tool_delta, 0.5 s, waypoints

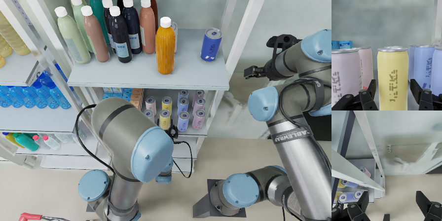R 362 557 501, 1 87 49, 100 2 -5, 88. L 2 908 504, 4 0 100, 100 1 -4, 68. Camera 983, 1 85 53, 100 -1 0

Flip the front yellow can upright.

L536534418485505519519
